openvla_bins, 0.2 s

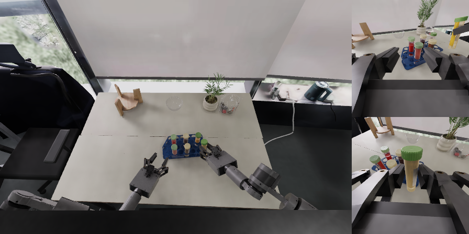R 149 156 863, -30 -25 92, 93 -31 21, 27. L -75 206 842, 37 -48 80, 92 29 -25, 52. Base. Camera 945, -2 -60 -80

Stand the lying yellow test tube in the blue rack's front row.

127 127 132 128 128 128 46 128 128 128 128 128 128 180 128 128 128
